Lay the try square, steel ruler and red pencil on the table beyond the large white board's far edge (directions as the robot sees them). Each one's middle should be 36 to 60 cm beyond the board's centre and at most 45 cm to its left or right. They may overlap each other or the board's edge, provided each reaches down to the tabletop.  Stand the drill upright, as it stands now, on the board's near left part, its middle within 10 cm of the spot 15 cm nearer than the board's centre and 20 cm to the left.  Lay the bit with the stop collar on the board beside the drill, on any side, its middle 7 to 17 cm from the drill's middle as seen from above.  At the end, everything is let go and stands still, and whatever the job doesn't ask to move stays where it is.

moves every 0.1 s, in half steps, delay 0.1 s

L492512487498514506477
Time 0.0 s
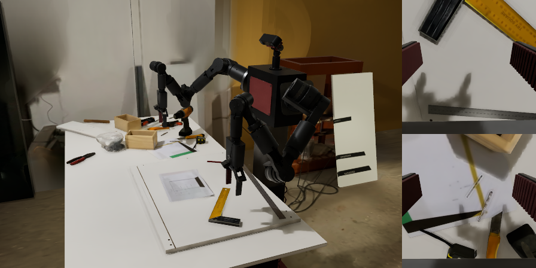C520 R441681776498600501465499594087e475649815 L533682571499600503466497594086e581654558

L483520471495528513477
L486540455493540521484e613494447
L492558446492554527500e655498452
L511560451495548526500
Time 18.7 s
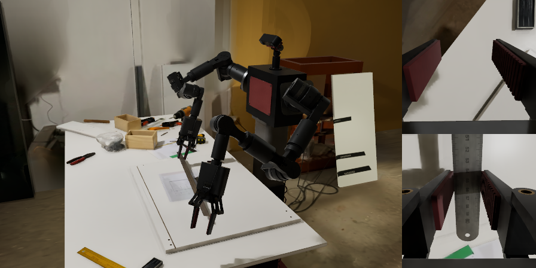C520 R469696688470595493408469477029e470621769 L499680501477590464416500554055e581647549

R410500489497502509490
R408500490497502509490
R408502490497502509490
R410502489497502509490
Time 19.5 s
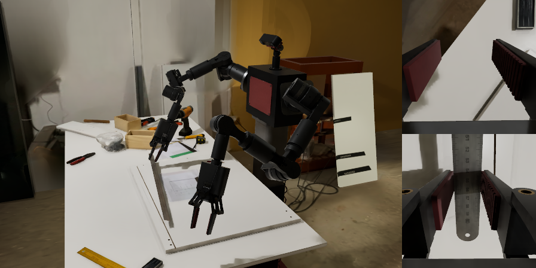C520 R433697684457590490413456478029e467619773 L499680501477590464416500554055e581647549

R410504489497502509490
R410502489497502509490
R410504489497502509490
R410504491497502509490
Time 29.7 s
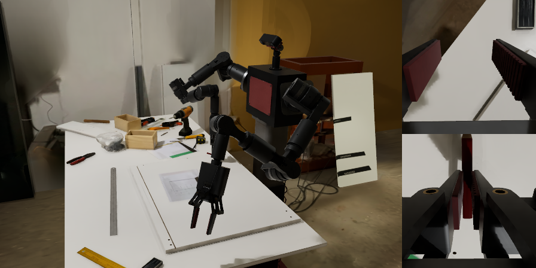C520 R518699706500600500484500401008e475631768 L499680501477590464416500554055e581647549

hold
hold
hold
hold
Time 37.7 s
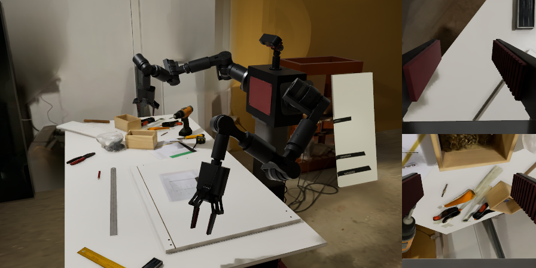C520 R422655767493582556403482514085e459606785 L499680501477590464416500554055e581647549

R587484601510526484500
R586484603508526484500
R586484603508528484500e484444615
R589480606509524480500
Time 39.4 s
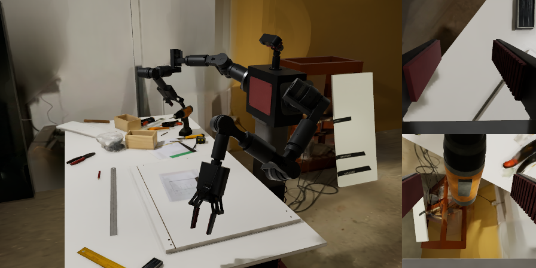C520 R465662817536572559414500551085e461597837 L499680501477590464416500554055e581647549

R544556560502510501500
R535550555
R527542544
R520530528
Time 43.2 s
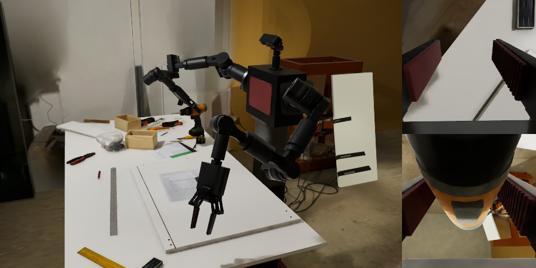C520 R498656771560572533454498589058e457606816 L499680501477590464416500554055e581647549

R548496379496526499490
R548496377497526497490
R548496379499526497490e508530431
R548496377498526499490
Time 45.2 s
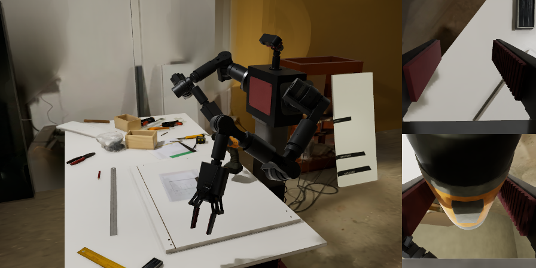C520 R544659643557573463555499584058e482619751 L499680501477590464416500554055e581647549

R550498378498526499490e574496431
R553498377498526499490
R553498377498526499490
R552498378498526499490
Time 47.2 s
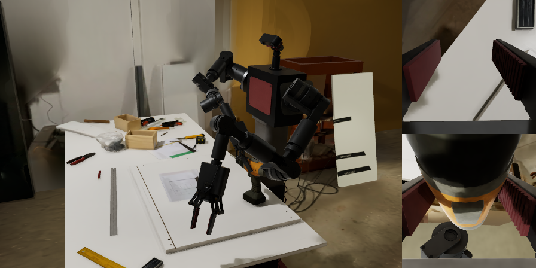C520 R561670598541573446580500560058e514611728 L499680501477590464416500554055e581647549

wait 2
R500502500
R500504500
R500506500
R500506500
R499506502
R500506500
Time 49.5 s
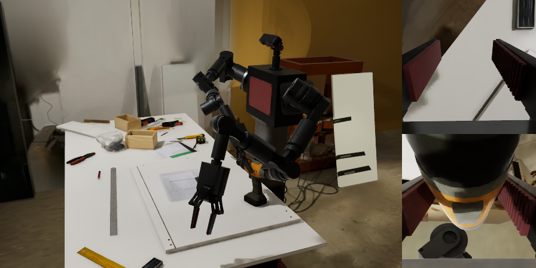C520 R562672597542572445579500561058e513611728 L499680501477590464416500554055e581647549

R497504501
R499502502500500500521
R499502502500500500521
R500500500500500500520
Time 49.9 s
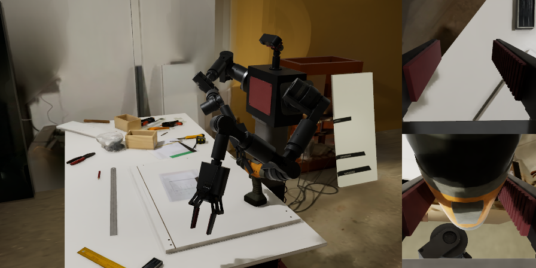C520 R562672597542572445580500561064e513611728 L499680501477590464416500554055e581647549

R500500500500500500508
R488478515
R477458530
R456430550
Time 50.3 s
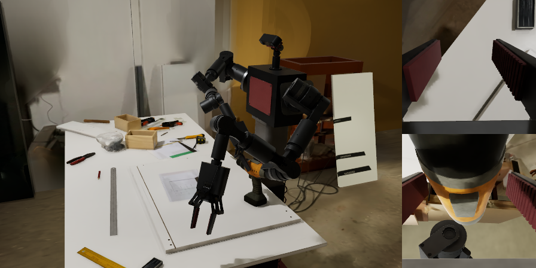C520 R561669599542572445580499560078e509611729 L499680501477590464416500554055e581647549

R443412571499496502500
R428426587499486504500e402482554
R420446599499480502500
R415468606502474501500
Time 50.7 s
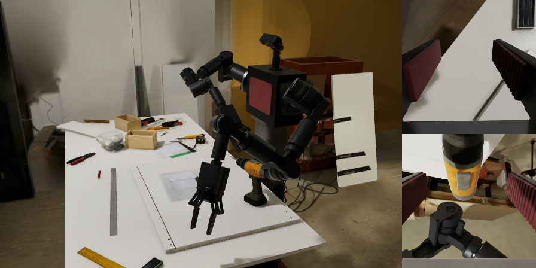C520 R550653615546572448575500566078e492609738 L499680501477590464416500554055e581647549

R414484609503470503500
R414486609504472501500
R416484610504470501500e459504545
R418486611503470503500e465502538
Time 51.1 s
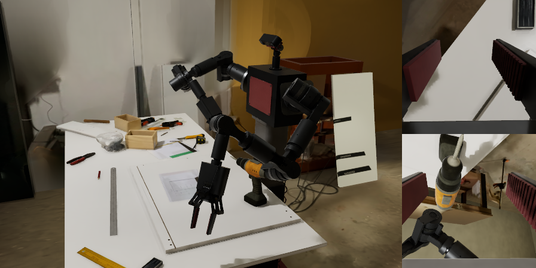C520 R533649639555574461557501582078e479608749 L499680501477590464416500554055e581647549

R420484610504472501500
R418486609504472501500
R418490609503470503500
R420494611503470503500
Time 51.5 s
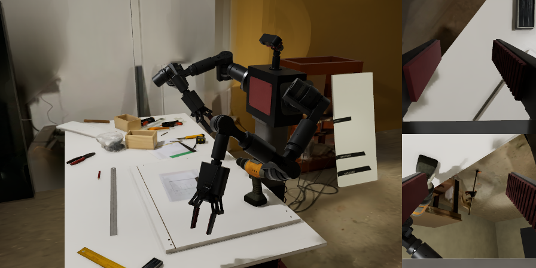C520 R516647663561576477535500593078e472606757 L499680501477590464416500554055e581647549

R423498615503472503500e478494532
R425504615501472503500e479502535
R427510614501470503500
R427516616503472503500
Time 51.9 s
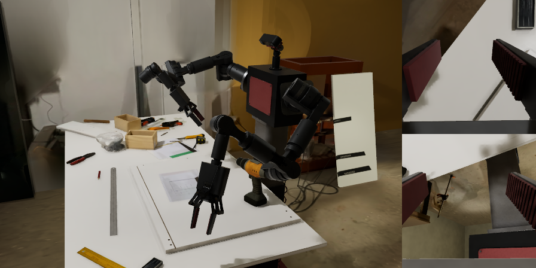C520 R499647690563577494508501600078e466604766 L499680501477590464416500554055e581647549

R428520617503474503500
R432524618503472503500
R432528618503472503500
R435534617501474504500e480512555
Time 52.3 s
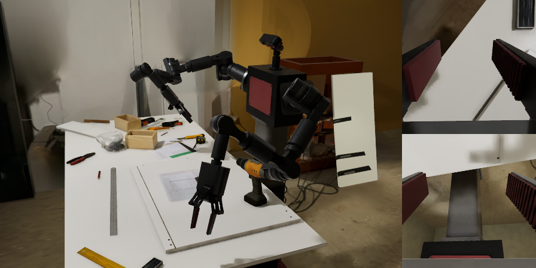C520 R486650712561579506488501599078e462603774 L499680501477590464416500554055e581647549

R437538618501476504500e483516560
R439542618503476503500
R440544619503474503500
R442548620501474504500
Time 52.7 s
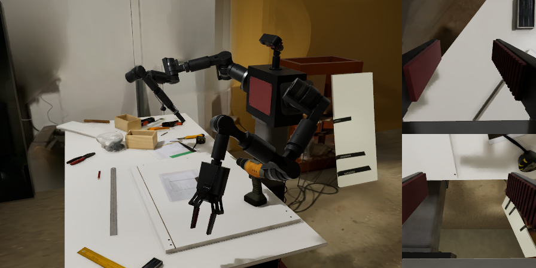C520 R472660739556580520464502593078e458604788 L499680501477590464416500554055e581647549

R444550620501476504500
R445554618503478503500
R447556617503478503500
R449558618501476504500
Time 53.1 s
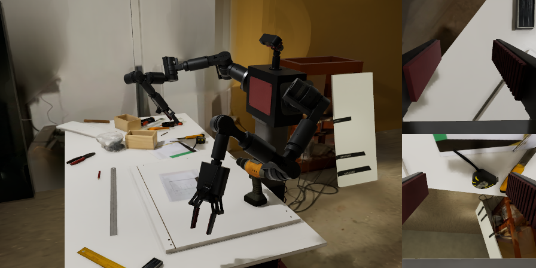C520 R461669761550582529449501586078e456605801 L499680501477590464416500554055e581647549

R449558618501476504500
R449558618501478503500
R449560618501478503500
R449560618501478504500
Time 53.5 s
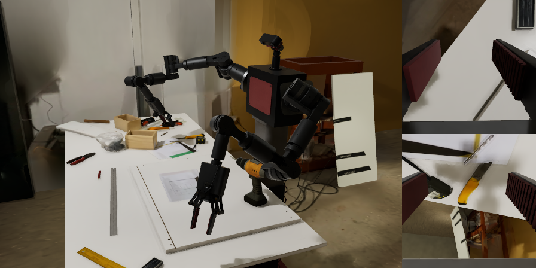C520 R450682785542583537433501574078e457604816 L499680501477590464416500554055e581647549

R451558618501476504500
R450556620501476503500e517504566
R451558618499478502500e518506562
R459552602499482502500
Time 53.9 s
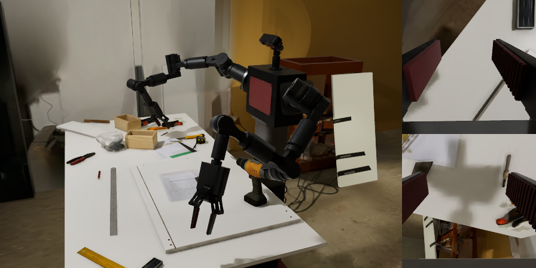C520 R440695809533584543419501559078e459604829 L499680501477590464416500554055e581647549

R465542592501484503500
R474530565501488503500
R484522545501492503500
R492510523
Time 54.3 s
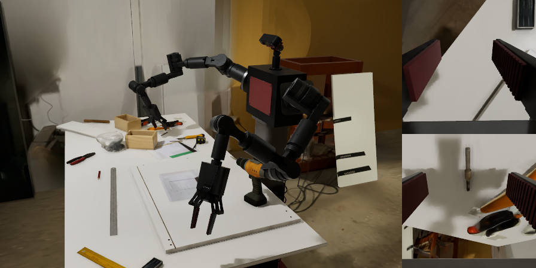C520 R432703825526585546413500550078e462603837 L499680501477590464416500554055e581647549

R499502508
hold
hold
hold
R513510511500498500460
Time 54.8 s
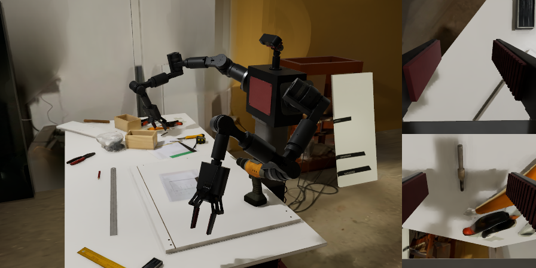C520 R432703827525585546413500549078e463602839 L499680501477590464416500554055e581647549

R525522524500498500460
R528530529501498498463
R523534530501498498483
R516528521
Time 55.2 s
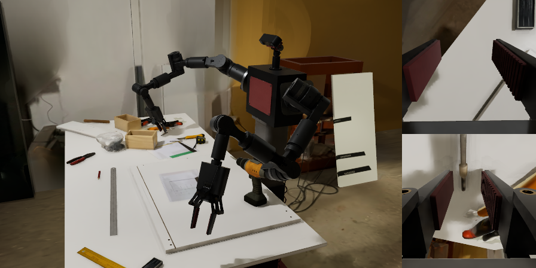C520 R436708831524585547412500547028e464602842 L499680501477590464416500554055e581647549

R508518513
R504510506
R501504503
hold
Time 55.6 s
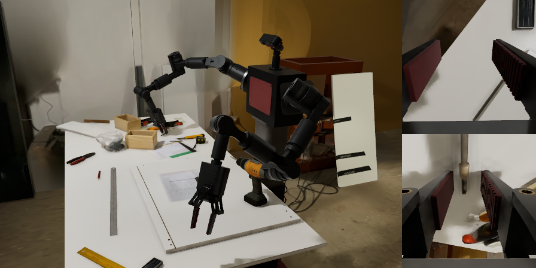C520 R437712834525585547412500547029e465602844 L499680501477590464416500554055e581647549

hold
R501502498
R502504501
R500504500
R500504500
R500504500
R500500500
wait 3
R500500500500500500478
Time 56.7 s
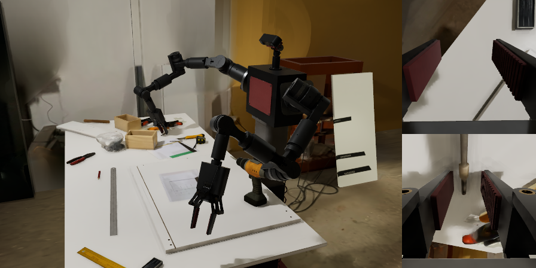C520 R437712834525585547412500547029e465602844 L499680501477590464416500554055e581647549

R500500500500500500478
R500500500500500500486
hold
hold
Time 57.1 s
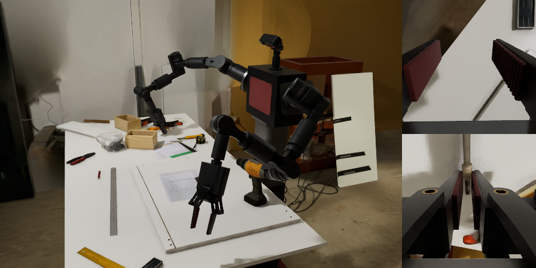C520 R438712833525585547412500547009e465601844 L499680501477590464416500554055e581647549

hold
R500492500
R500484500
R500468500
R498454499
R498456499
R498466499
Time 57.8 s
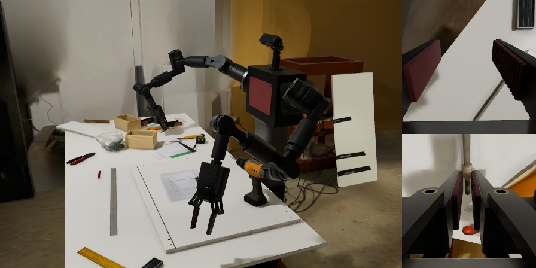C520 R438705834525584547412500547009e465599845 L499680501477590464416500554055e581647549

R500482500
R500494500
hold
hold
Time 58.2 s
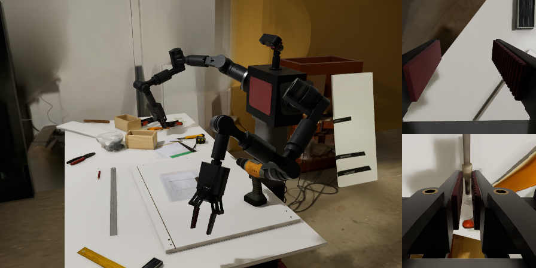C520 R438702834525584547412500547009e465597845 L499680501477590464416500554055e581647549

hold
R513486477500502500500
R524474456500504500500
R542480419500514500500
R558488391500522500500
R564494376496522499500
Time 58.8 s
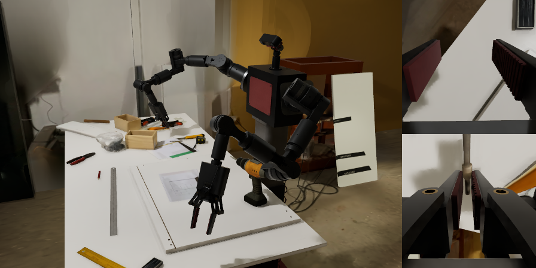C520 R444698823529584546417498556009e464599842 L499680501477590464416500554055e581647549

R564496376496524499500
R565496379499524497500e488560445
R565498379499524497500e491562442
R565500377496524499500
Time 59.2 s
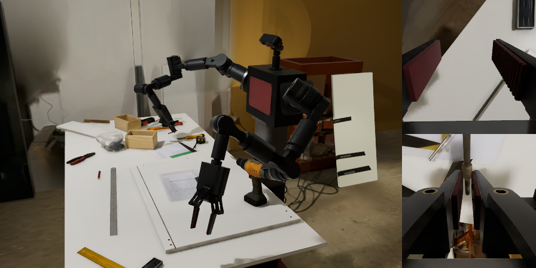C520 R458697797537584539430498571009e461608831 L499680501477590464416500554055e581647549

R564498381498524499500
R565494379499524497500
R565494377497524497500
R565496377496524499500e510554431
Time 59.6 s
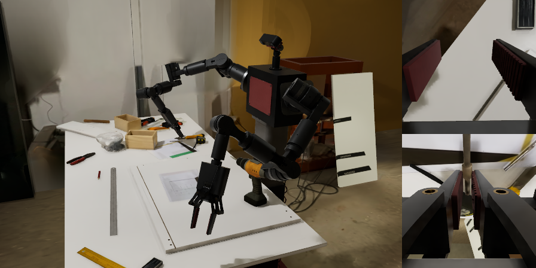C520 R472696772544585530446498584009e460618818 L499680501477590464416500554055e581647549

R565496379498524499500e515554429
R568498380498526499500
R568496380496526499500
R568496380496526499500
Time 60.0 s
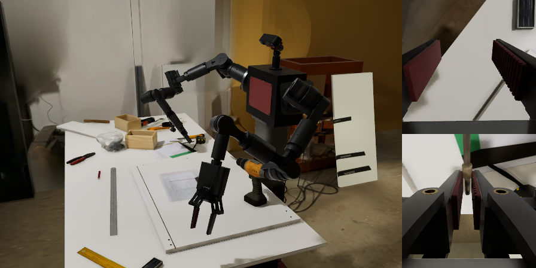C520 R485696746549585520466498594009e463627804 L499680501477590464416500554055e581647549

R568496380498528499500
R570498383498528499500e533542433
R570498383498530499500e536542434
R572498381496532499500
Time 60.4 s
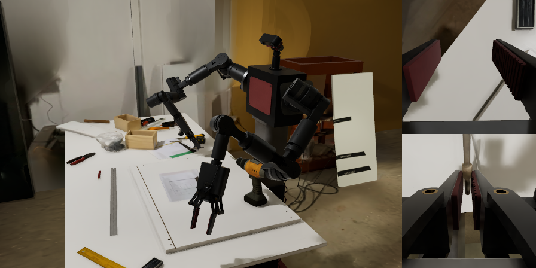C520 R499695721552585507489498599009e468634790 L499680501477590464416500554055e581647549

R573498384496532499500
R575498387498532499500
R575498387498534499500
R577500385498536499500e556538446
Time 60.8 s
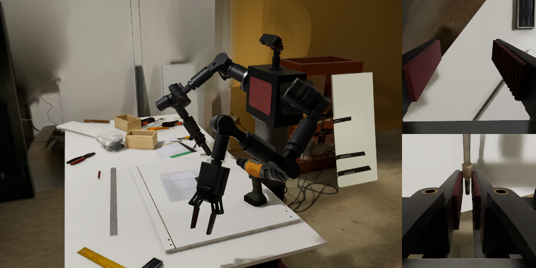C520 R514695697553585492516499599009e476640779 L499680501477590464416500554055e581647549

R578502388498538499500e562540446
R582502389498542499500
R584502390497542501500
R583502392497542501500
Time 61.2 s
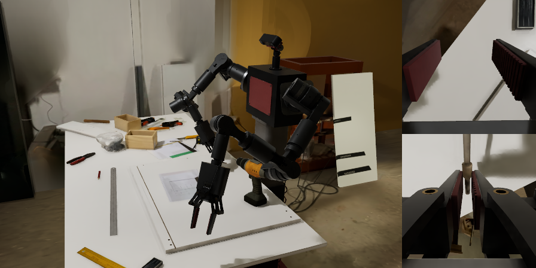C520 R530695672547585476548499588009e487647768 L499680501477590464416500554055e581647549

R585502392497542501500
R587504393497542501500e582518444
R587504393497542501500e587510442
R575518410498532499500
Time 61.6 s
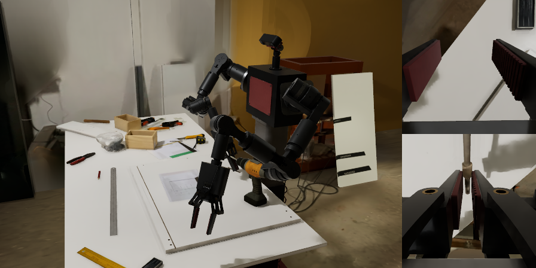C520 R546696649535585461575499566009e502650758 L499680501477590464416500554055e581647549

R557536429497522501500
R538542452500514500500
R527540472
R514530484
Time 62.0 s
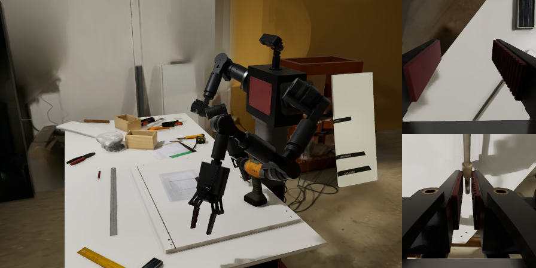C520 R557704635529585455584500554009e513651751 L499680501477590464416500554055e581647549

R507522492e493492495
R504510495e488492498
hold
hold
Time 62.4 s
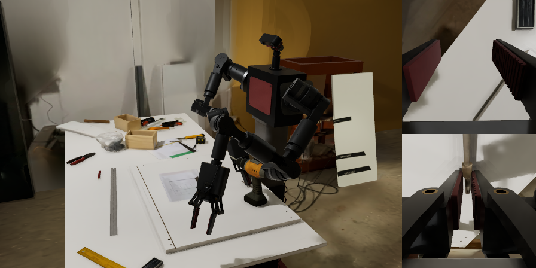C520 R558707634529585455584500554009e514650750 L499680501477590464416500554055e581647549

hold
hold
R500500500500502500522
R500500500500502500522
R496472505499500502517
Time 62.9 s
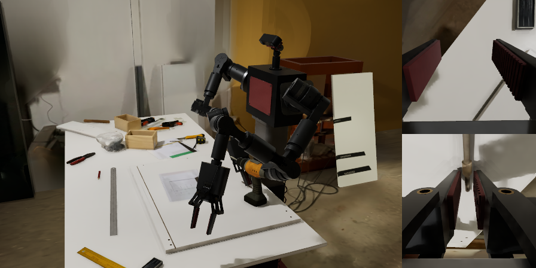C520 R558707634529585455584500554020e513650750 L499680501477590464416500554055e581647549

R493448513
R486410521
R480384527
R479394522
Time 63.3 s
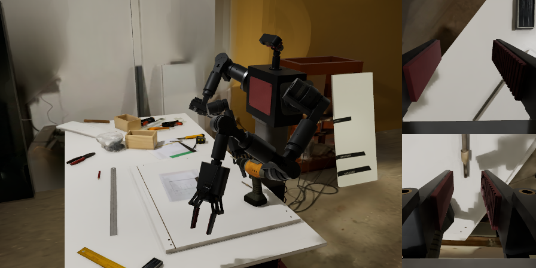C520 R557694638528585456584500554029e510647749 L499680501477590464416500554055e581647549

R482416519
R489442513
R493460508
R496480505e508500496
